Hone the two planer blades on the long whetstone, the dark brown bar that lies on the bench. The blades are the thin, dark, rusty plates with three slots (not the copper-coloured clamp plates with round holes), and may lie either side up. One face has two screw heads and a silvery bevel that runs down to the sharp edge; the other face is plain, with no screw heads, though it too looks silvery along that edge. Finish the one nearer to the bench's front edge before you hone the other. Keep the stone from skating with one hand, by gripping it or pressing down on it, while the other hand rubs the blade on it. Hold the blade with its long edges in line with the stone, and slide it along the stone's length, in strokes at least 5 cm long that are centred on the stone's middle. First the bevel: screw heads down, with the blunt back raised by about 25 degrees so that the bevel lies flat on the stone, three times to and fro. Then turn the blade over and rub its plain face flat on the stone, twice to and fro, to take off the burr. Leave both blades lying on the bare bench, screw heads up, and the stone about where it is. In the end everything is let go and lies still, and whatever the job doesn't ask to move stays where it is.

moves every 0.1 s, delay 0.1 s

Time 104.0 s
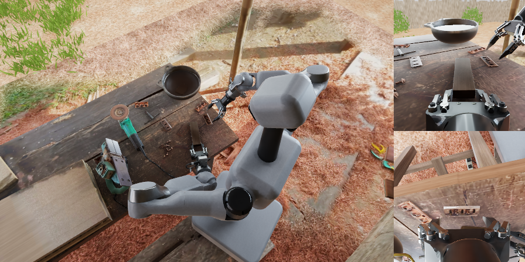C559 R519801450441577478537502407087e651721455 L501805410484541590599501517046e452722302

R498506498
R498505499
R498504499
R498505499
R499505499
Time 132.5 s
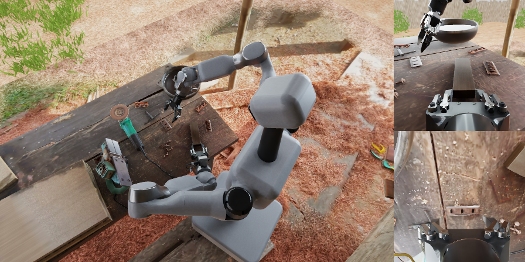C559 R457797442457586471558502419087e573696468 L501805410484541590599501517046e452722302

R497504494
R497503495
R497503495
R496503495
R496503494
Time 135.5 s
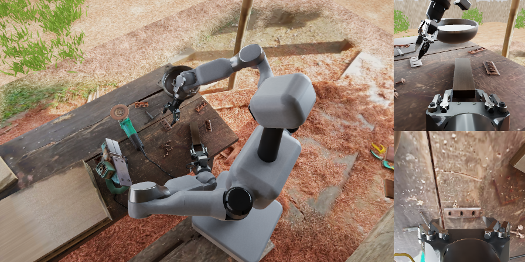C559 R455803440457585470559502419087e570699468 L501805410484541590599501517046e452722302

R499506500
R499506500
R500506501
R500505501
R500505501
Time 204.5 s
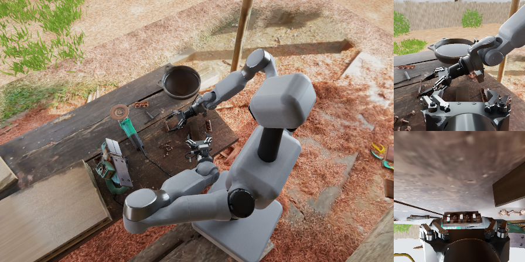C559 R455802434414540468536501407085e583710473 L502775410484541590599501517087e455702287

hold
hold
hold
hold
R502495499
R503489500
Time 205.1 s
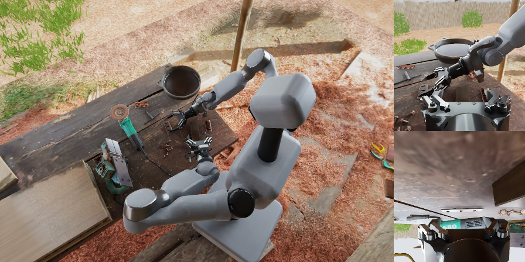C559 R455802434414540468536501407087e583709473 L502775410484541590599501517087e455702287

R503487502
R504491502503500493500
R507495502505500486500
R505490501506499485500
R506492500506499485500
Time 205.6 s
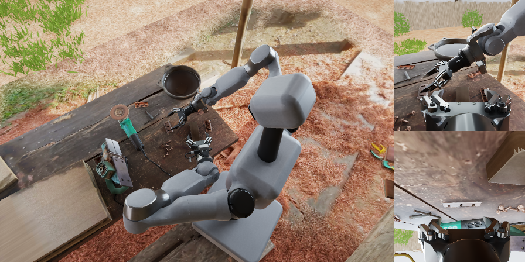C559 R457798435421554471536501407087e586701472 L502775410484541590599501517087e455702287

R506493501506500485500e496477493
R506495501506500485500
R505494501506499485500
R504494502506499485500
R500495503504500491500
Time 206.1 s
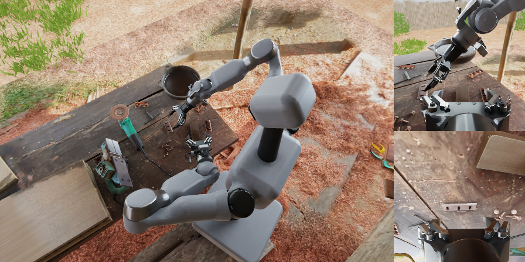C559 R461797436440577477537501407087e582690468 L502775410484541590599501517087e455702287

R501496503504500492500
R506499504505500488500
R501496503504500491500
R498499503502500497500
R498503502
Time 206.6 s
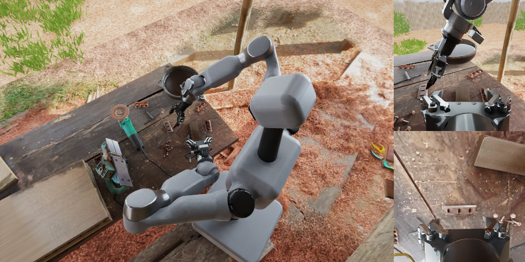C559 R462796436451585482537502407087e576684464 L502775410484541590599501517087e455702287

R498505500
R498505500
R498505500
R497504500
R497505500
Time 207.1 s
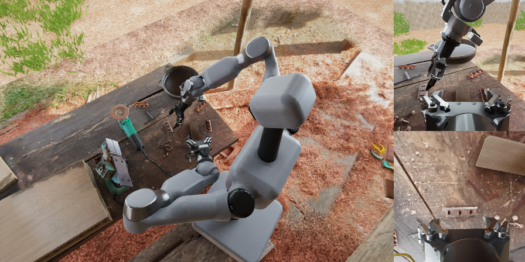C559 R462799436451585482537502407087e574685464 L502775410484541590599501517087e455702287

R497504500
R497505500
R497504500
R498503500
hold
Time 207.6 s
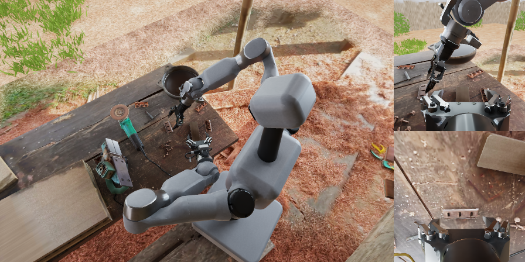C559 R461801436451585482537502407087e573685464 L502775410484541590599501517087e455702287

hold
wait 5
R502494501
R504489501
R506485502
R506490501
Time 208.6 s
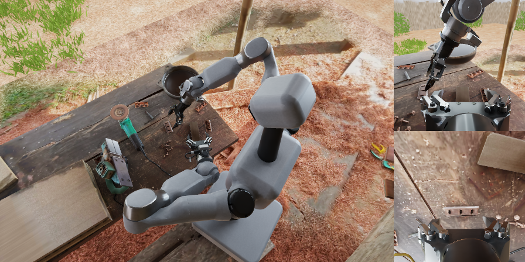C559 R461798436451585482537502407087e573685464 L502775410484541590599501517087e455702287

R503498501
R502504500
R501506499
R500506500
R499506500
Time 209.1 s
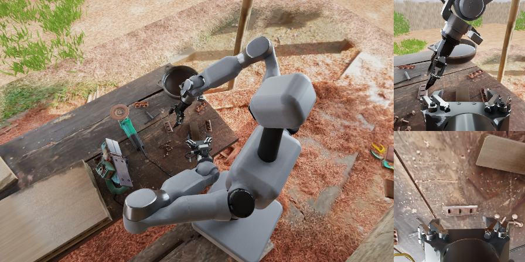C559 R461798436451585482537502407087e574684464 L502775410484541590599501517087e455702287

R499505500
R499505500
R499505500
R498505500
R498505499
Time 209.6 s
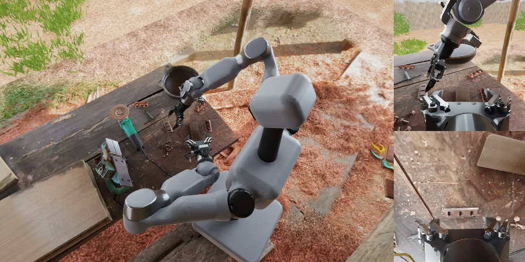C559 R461800436451585482537502407087e573685464 L502775410484541590599501517087e455702287

R499503499
hold
hold
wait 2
R502494501
R505489502
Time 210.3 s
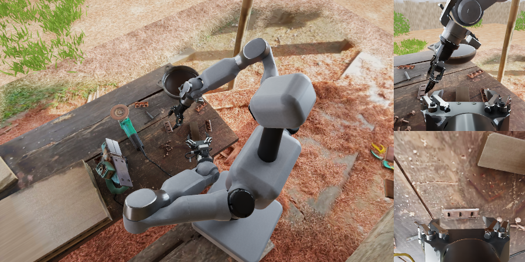C559 R460801436451585482537502407087e572686464 L502775410484541590599501517087e455702287

R506485503
R506490502
R503498501
R502504500
R501506500
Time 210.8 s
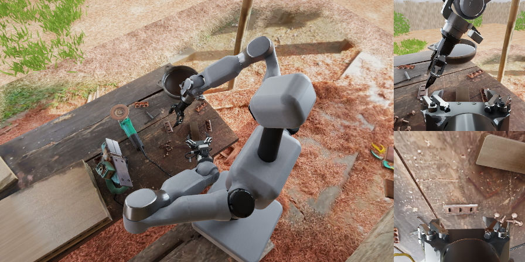C559 R461797436451585482537502407087e575684464 L502775410484541590599501517087e455702287

R499506500
R499506500
R499505500
R498505500
R498505500
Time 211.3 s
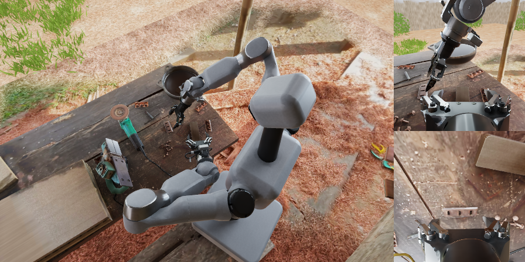C559 R461799436451585482537502407087e573685464 L502775410484541590599501517087e455702287

R498505500
R498504500
R499503500
R499501501
hold
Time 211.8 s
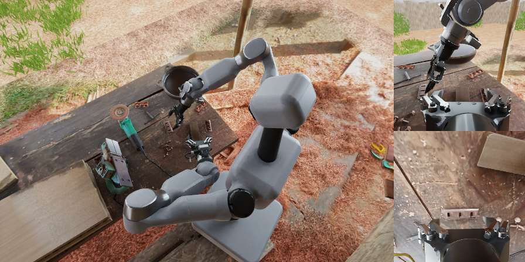C559 R460801436451585482537502407087e572686464 L502775410484541590599501517087e455702288

hold
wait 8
R500501500 L500506499
R499502500 L500512499
R499503499 L500517498
R498502500 L500516498
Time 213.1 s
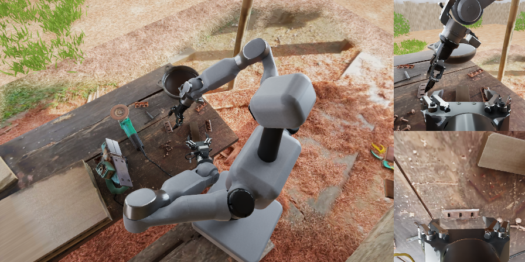C559 R460802436451585482537502407087e572686464 L502778410484541590599501517087e455704289

R499502500 L500516498
R498502500 L500516498
R498503500 L501517498
R498502500 L501516499
R499502500 L500516499
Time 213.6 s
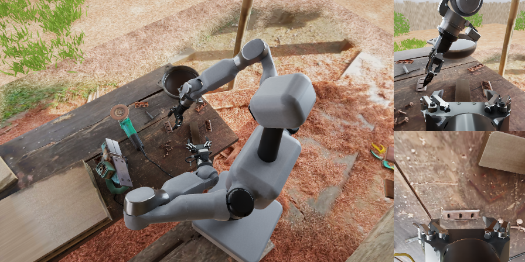C559 R460803436451585482537502407087e571687464 L502785409484541590599501517087e454709291

R499502500 L500516498e498513501
R498503500 L500517498e498514500
R498502500 L500516498
R498502500 L499516498
R498502500 L500515498
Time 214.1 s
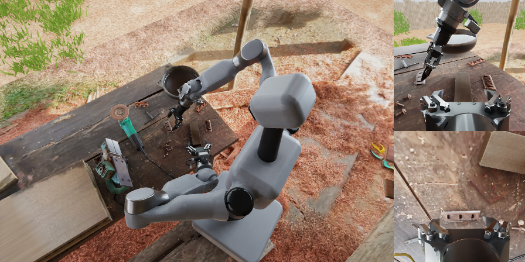C559 R459804435451585482537502407087e570687464 L502792409484541590599501517087e453715293

R499502500 L500515498
R499502500 L501514499
L501511499
R499501500 L501510499
R498501501 L500509499
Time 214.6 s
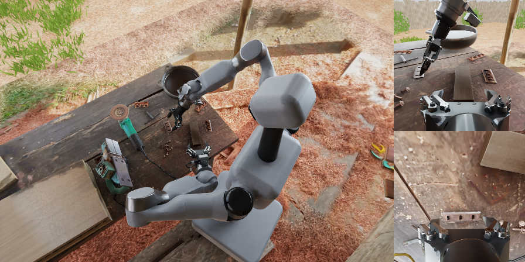C559 R459805435451585482537502407087e569688464 L502797408484541590599501517087e452719294

R499502500 L500510499
R499501500 L500509499
R499501500 L501508499
L501507499
L501507499
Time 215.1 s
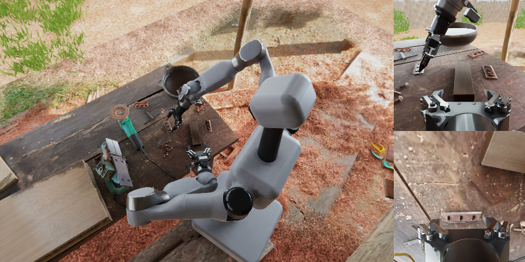C559 R458806435451585482537502407087e568688464 L502801408484541590599501517087e452721295

R499501500 L500507500
L500506500
R499502500 L500504501
R499502500 L501504502e500497509
R499503499 L501504504e500496512
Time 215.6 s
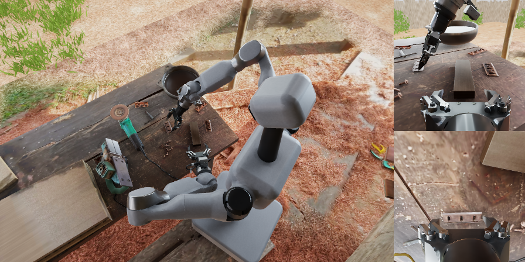C559 R458806435451585482537502407087e568689464 L502803408484541590599501517087e452722296

R499503500 L500505504
R499503500 L499504504
R498502500 L499505503
R498503500 L499504504
R499502500 L500503503
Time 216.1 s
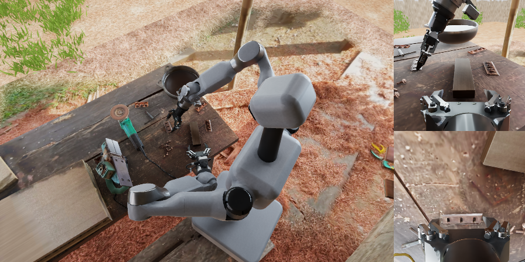C559 R457808435451585482537502407087e567689464 L502805409484542590599501517087e452722300

L501501502e500496506
Le500495505
hold
hold
hold
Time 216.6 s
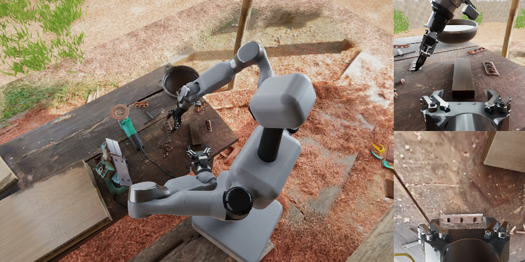C559 R457808435451585482537502407087e566690464 L502805410484541590599501517087e452722302

R500500500500501500474 L499500500500501500460
R500500500500501499474 L499500500500501500460
R501500499500500499480 L498500500500500500460
R501500499500500500480 L499500500500499500460
R501500500500500500480 L500500500500499500460
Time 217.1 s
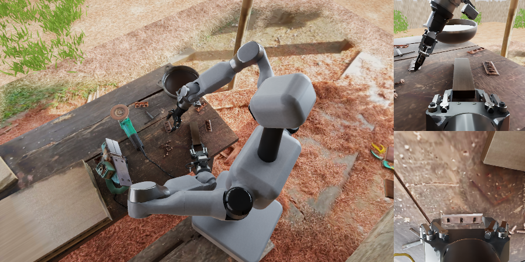C559 R457808435451585483536502407083e566690463 L502805410485541590599501516047e452721302

L500500500500500500460
L500500500500500500460
L500500500500500500460
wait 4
R500494500
R500488500
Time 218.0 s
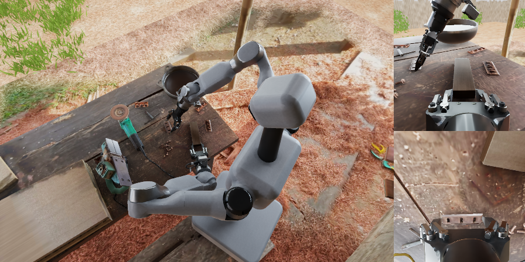C559 R457808435451586483536502407083e567689464 L501805410484541590599501517046e452722302

R499489500
R503492497499500502490
R509494494499501503490
R511492492499502504490
R512492490498501504490
